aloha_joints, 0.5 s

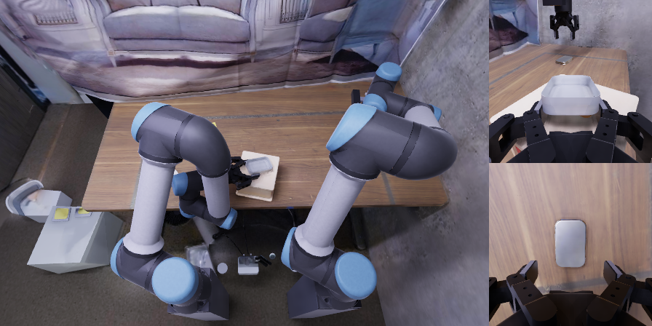R joints -210 -65 96 -121 -90 -110, 599 -442 115, 0 0 -100, 98 -17 0, 80. L joints -206 -46 142 -255 -132 14, 403 19 126, 33 -91 -26, -94 -34 1, 55. Camera -124 39 1057, 51 1 -86, -2 -100 -3
[-3.590, -0.797, 2.470, -4.457, -2.310, 0.243, 0.65, -3.662, -1.132, 1.680, -2.119, -1.570, -1.919, 0.94]

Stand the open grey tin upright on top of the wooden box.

[-3.589, -0.796, 2.469, -4.457, -2.311, 0.244, 0.95, -3.662, -1.132, 1.680, -2.119, -1.570, -1.919, 0.94]
